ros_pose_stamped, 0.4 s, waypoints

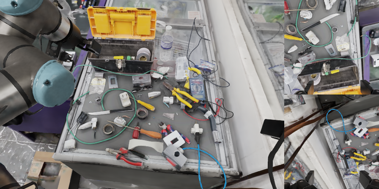R 378 -223 427, 48 1 -88, -1 100 1, 88. L 513 368 324, 49 7 -87, -12 99 1, 88. Camera 145 -6 768, 51 22 -83, 40 -92 0
right_pose: {position: {x: 0.3783, y: -0.2229, z: 0.4272}, orientation: {x: -0.005, y: 0.969, z: 0.004, w: 0.248}}
right_gripper: {position: 0.0876}
left_pose: {position: {x: 0.5130, y: 0.3676, z: 0.3235}, orientation: {x: -0.057, y: 0.965, z: 0.022, w: 0.253}}
left_gripper: {position: 0.0876}

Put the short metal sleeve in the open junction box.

left_pose: {position: {x: 0.5965, y: 0.4154, z: 0.1575}, orientation: {x: -0.138, y: 0.957, z: 0.039, w: 0.254}}
